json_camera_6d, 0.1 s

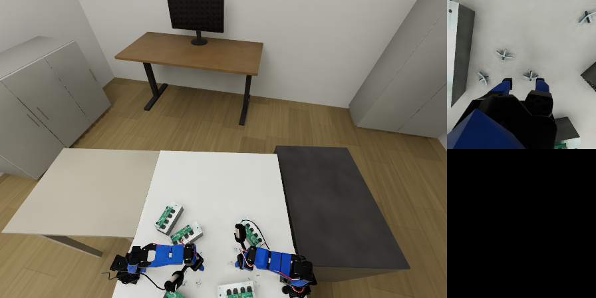R 77 445 717, -6 63 77, 96 -17 21, 36. L -102 443 712, 5 64 77, 77 47 -44, 36. Camera 876, 1 -64 -77
{"right": {"position": [0.077, 0.445, 0.717], "rotation": [-0.261, -0.758, 0.598, 0.964, -0.169, 0.208], "gripper": 0.036}, "left": {"position": [-0.102, 0.443, 0.712], "rotation": [0.640, -0.610, 0.467, 0.767, 0.471, -0.436], "gripper": 0.036}}

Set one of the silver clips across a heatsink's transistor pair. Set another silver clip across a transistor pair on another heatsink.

{"right": {"position": [0.071, 0.447, 0.717], "rotation": [-0.268, -0.744, 0.612, 0.963, -0.192, 0.188], "gripper": 0.036}, "left": {"position": [-0.094, 0.441, 0.715], "rotation": [0.667, -0.566, 0.484, 0.745, 0.518, -0.421], "gripper": 0.036}}
